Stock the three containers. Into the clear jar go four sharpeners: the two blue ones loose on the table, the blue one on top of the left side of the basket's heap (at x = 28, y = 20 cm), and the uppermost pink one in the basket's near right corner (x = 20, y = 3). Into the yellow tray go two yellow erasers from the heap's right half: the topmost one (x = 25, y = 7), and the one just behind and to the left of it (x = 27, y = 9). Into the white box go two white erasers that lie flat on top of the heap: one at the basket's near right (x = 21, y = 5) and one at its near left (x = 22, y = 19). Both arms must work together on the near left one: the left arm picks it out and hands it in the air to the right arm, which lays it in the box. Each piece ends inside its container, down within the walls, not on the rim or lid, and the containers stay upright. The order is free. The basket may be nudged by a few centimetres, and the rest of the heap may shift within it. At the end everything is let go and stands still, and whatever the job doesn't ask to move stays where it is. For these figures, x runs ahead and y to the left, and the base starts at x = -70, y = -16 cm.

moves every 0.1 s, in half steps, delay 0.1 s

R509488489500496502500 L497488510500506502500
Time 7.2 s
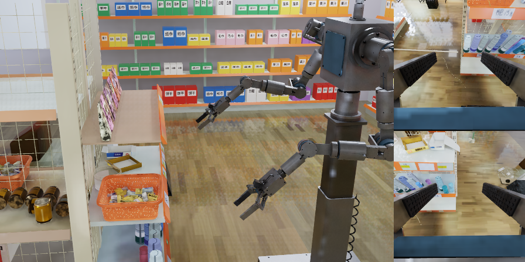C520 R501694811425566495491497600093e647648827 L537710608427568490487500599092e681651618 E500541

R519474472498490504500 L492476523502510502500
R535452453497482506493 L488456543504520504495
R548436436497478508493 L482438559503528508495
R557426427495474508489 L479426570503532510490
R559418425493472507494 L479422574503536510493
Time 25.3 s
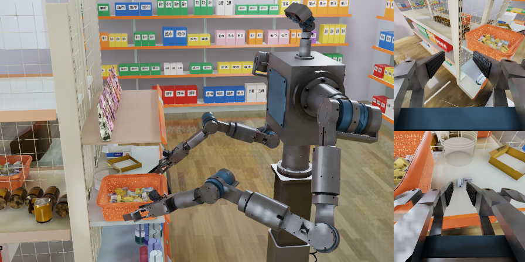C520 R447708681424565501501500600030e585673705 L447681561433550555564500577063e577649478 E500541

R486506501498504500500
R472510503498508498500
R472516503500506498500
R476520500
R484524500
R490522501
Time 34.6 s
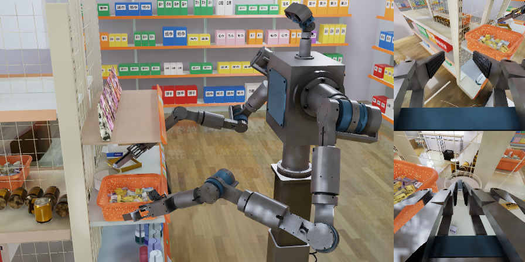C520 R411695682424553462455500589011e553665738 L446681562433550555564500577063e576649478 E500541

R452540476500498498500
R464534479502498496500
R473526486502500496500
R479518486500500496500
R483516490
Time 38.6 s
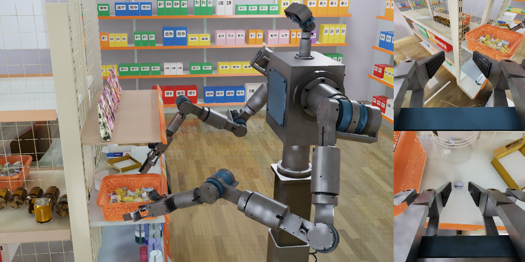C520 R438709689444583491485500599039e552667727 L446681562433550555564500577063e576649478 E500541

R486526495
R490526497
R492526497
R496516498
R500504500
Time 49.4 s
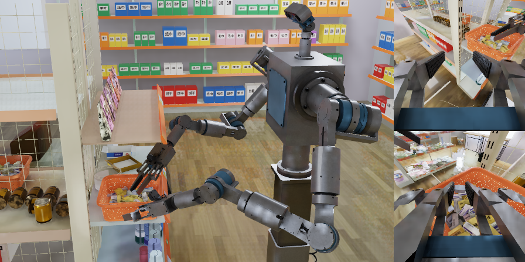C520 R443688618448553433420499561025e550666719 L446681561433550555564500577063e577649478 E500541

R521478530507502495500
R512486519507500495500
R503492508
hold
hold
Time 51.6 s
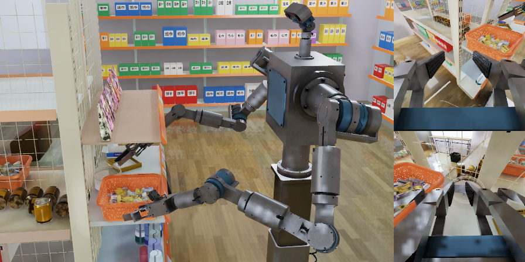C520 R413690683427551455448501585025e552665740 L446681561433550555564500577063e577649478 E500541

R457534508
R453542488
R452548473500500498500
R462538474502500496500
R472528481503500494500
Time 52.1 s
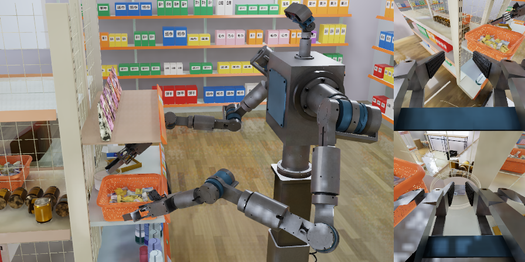C520 R402702682427553457450500587025e545662735 L446681561433550555564500577063e577649478 E500541

R477520486505500492500
R479516486505500492500
R489508493
R498502496
R500500500500500500514
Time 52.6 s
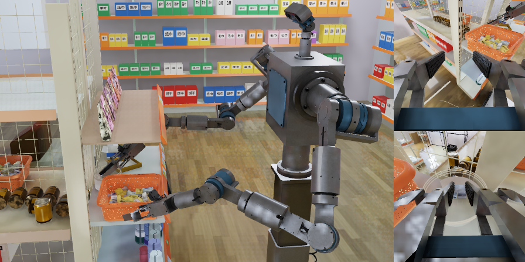C520 R397704680429557459450500587025e539659731 L446681561433550555564500577063e577649478 E500541

R500500500500500500510
R500502500500500500506
hold
hold
hold
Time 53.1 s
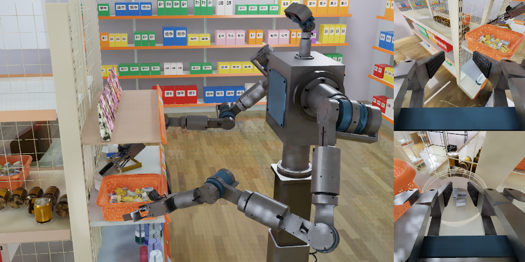C520 R397704680429557459450500587034e539659731 L446681561433550555564500577063e577649478 E500541

hold
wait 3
R511488507498500504500
R523476512495500510500
R540460522495500510500
R555452533495502506500
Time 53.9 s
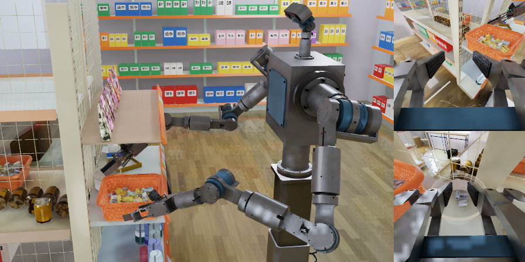C520 R402699681426552457450500586034e544662733 L447681561433550555564500577063e577649478 E500541

R560454526
R560456508500502498500
R562472478503512492500
R565488450505520490500
R573490424507522487508
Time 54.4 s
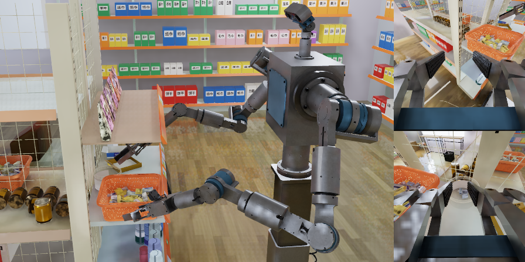C520 R418688680424554464459502591034e555666733 L446681561433550555564500577063e577649478 E500541

R576492415508524481508
R581494409508526479510
R581496409508526481506
R572492418507524485507
R567492422505520484505
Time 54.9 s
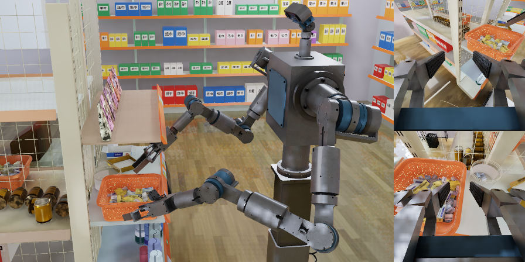C520 R440688657430570487482501598047e556667707 L446681562433550555564500577063e576649478 E500541

R548498436503518486506
R533506451503514488500
R509522469503508486500e464478479
R488536481501502484500e446476499
R480534494501498486500
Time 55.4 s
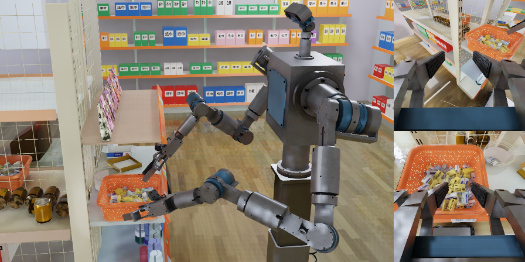C520 R446692645439579495492500600052e552662692 L446681562433550555564500577063e576649478 E500541

R482526498501500490500
R490514499
R496502500e487496509
Re489498509
hold
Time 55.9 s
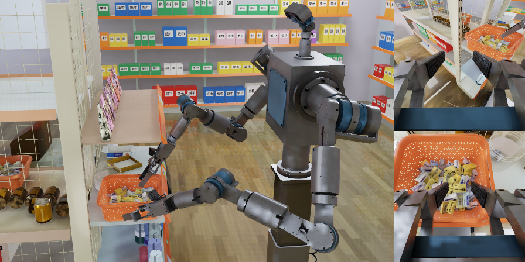C520 R444695645443582495492500600052e547660692 L446681562433550555564500577063e576649478 E500541

hold
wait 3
R494516499
R488530501500502498500
R486532501
R488528499500502496500e483496514
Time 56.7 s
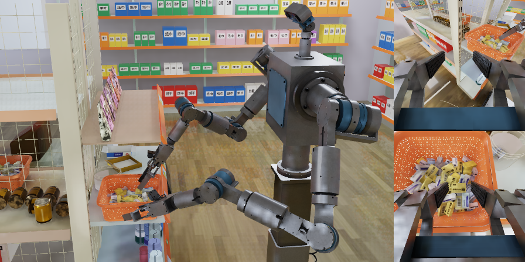C520 R442700645444583496493500600052e546659693 L446681562433550555564500577063e576649478 E500541

R492526499e476494516
R492522501500500496500
R496512502
hold
R500500500500500500495
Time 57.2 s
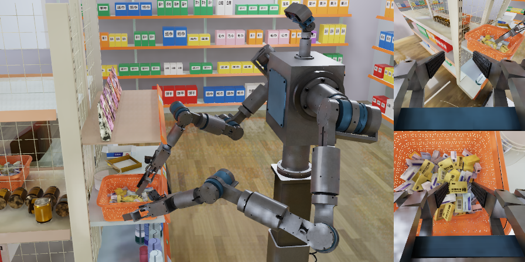C520 R441705645447584497494500600052e543658695 L446681562433550555564500577063e576649478 E500541

R500500500500500500495
R500502500500500500490
R500502500500500500490
R500500500500500500490
R500500500500500500490
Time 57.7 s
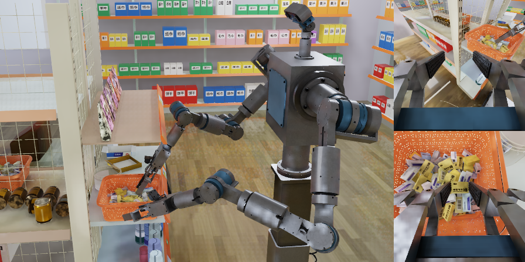C520 R441705645446584497494500600039e543658695 L446681562433550555564500577063e576649478 E500541

R500502500500500500490
R500500500500500500490
R500500500500500500495
R500502500500500500495
R506496501500500500495
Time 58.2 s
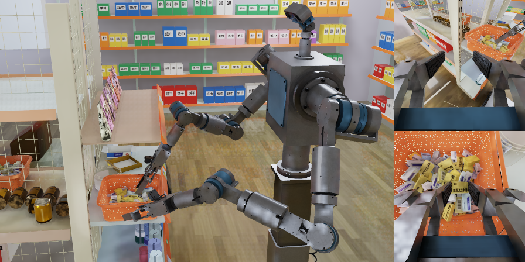C520 R441705645446584497494500600037e543659695 L446681562433550555564500577063e576649478 E500541

R512494501500500500505
R512480501500500504500
R508468501499500508500
R516460501499500510500e502508518
R526452500499500510500e502510520
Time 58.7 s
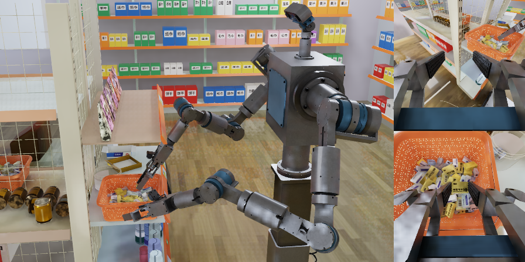C520 R443697645441581496494501600037e545660696 L446681562433550555564500577063e576649478 E500541

R528452503501500510500
R528456503501500508500
R522466502499500506500
R514478501
R508490501
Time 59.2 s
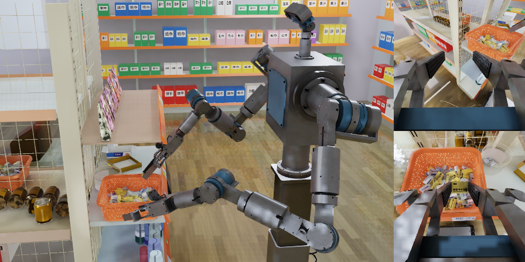C520 R449686645437577496494501600037e546661698 L446681562433550555564500577063e576649478 E500541

Re495500510
Re495500510
hold
hold
hold
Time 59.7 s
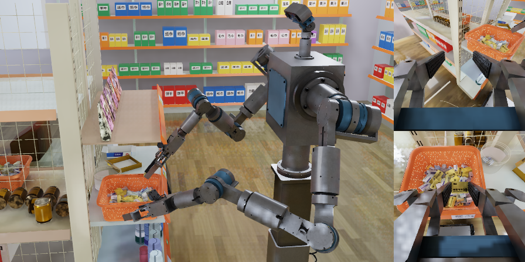C520 R450687646437578496494500600037e546662702 L446681562433550555564500577063e576649478 E500541

R493502515499498506500
R487502531499496510500
R476504564499494510500
R466504589499492510500
R458506605499492508500
R458510605500492502500
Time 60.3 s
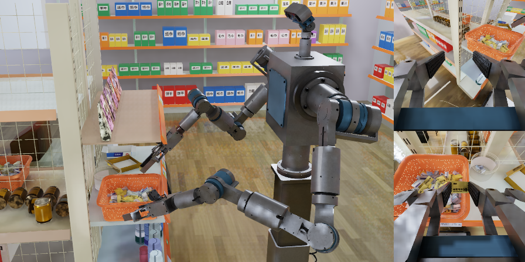C520 R442686663430571491487500599037e549665717 L446681561433550555564500577063e577649478 E500541

R458518609500492502500
R458526607498490502500
R458528611498490502500
R458524611498490502500
R458522609500490504500
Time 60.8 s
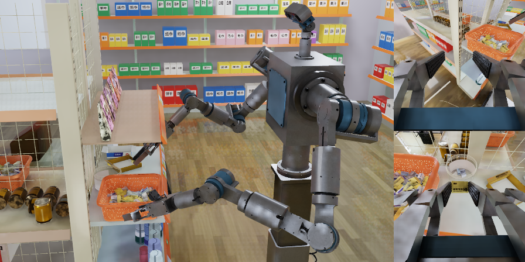C520 R431692691430570483477501597037e553664741 L446681561433550555564500577063e577649478 E500541

R455522612500492504500e518484566
R455522612498492504500e515482560
R457522613498492504500
R463518599498492504500
R464514589498494504500
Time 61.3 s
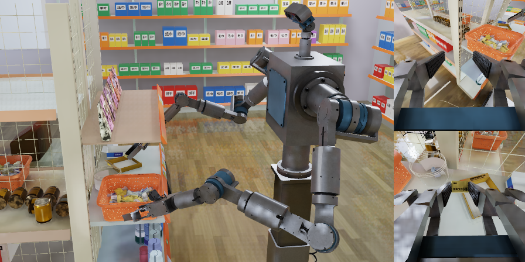C520 R420698720430567476468500595037e556660756 L446681561433550555564500577063e577649478 E500541

R470516563498496504500
R474516544498496504500
R474532522498498500500
R471542505500500496500
R476542496
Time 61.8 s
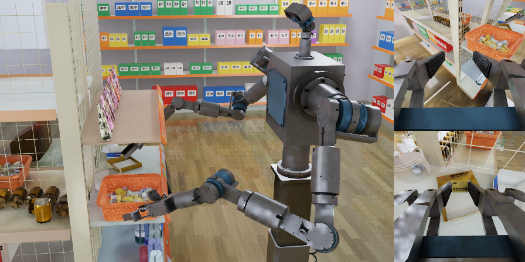C520 R412705731430566474466500594037e553657759 L446681562433550555564500577063e576649478 E500541

R479536492
R485530493500500498500
R485524493
R492514497
R498504498
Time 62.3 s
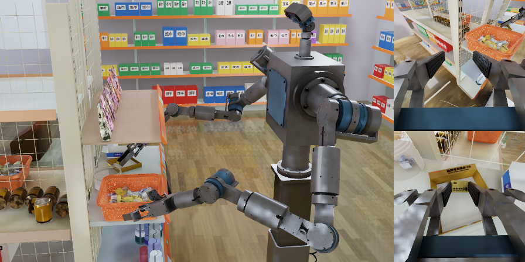C520 R408712730430567474465500594037e549657755 L446681562433550555564500577063e576649478 E500541

R500500500500500498514
R500500498500500498512
R500500498500500500508
hold
hold
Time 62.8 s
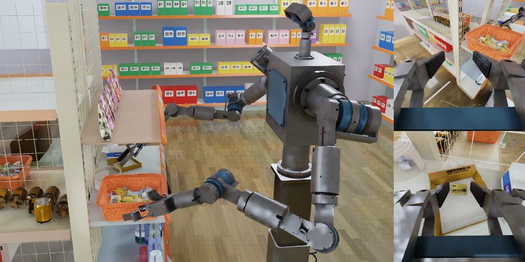C520 R408712730430567475466500594048e549657756 L446681562433550555564500577063e576649478 E500541

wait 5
R508486505500500504500
R515470507497502506500
R527456509498502504500
R536444505
R540456484502500500500
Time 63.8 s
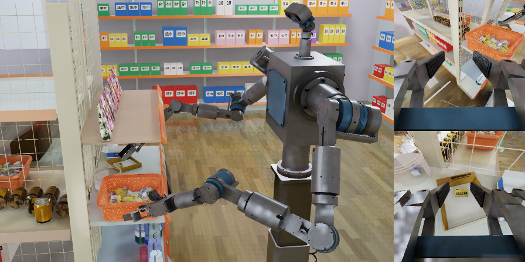C520 R412701729428564473466501594048e553658758 L446681561433550555564500577063e577649478 E500541

R540468462506502499500
R545478430509502495500
R549484410511502493500
R550484398511502495500
R550482396510502497500
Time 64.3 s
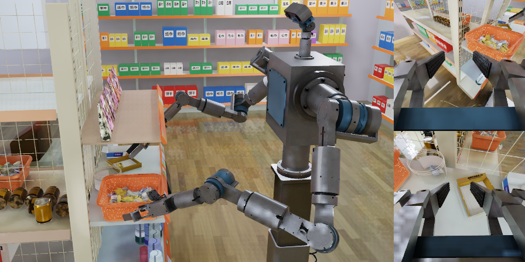C520 R425695711430569481469496595048e555660754 L446681561433550555564500577063e576649478 E500541

R550480394510502497495
R548476396510502499495
R550474394508502499494
R552474394508502499500
R547474402508502501500
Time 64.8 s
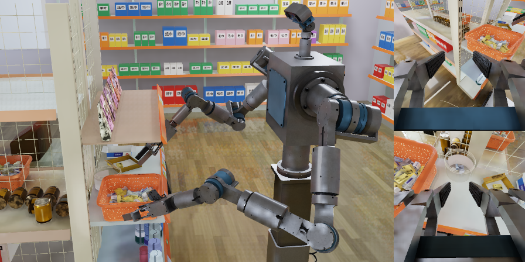C520 R439690684432572488471488595041e551664737 L446681562433550555564500577063e576649478 E500541

R543476408508502501500
R545486406509502495500e477498401
R545496402509502487500e472488389
R543498408509502485495
R538496415509502487495
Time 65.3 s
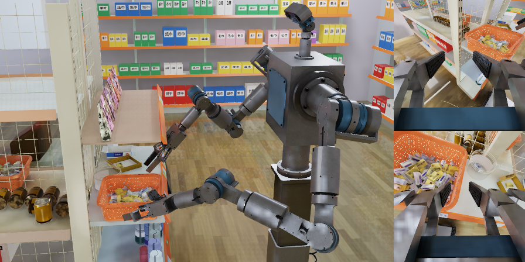C520 R451688659438578496472482594039e545663714 L446681562433550555564500577063e576649478 E500541

R524504436507502489495
R512512453505500488500
R497530472501500486500
R481544484500500482500
R480540494499500484500
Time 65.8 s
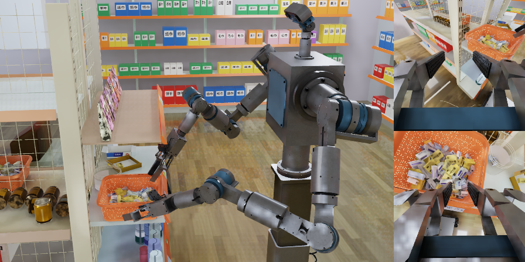C520 R453694649449586501471482594035e539658700 L446681562433550555564500577063e576649478 E500541

R484528501499500490500
R492514499
hold
hold
hold
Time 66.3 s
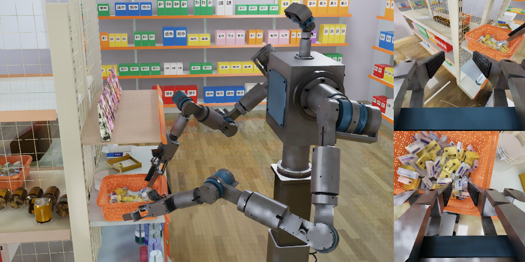C520 R451698649453589500470484594035e537656699 L446681562433550555564500577063e576649478 E500541

R494516497500500500495
R486530495502500500495
R486534497502500500494
R488532499
R490528501
R490524501
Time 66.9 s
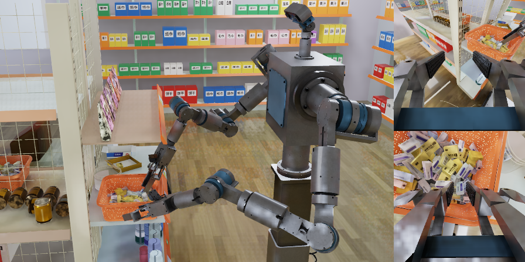C520 R447704647453588500470483594028e537656699 L446681562433550555564500577063e576649478 E500541

R494514499
R500504500
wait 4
R502504500
R504508502
R506510503498500500500
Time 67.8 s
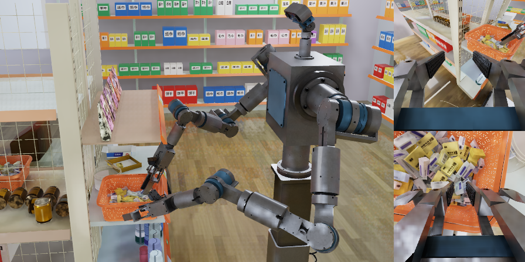C520 R446706647452588500470484594028e538657699 L446681562433550555564500577063e576649478 E500541

R506510503
R504504502
hold
hold
hold
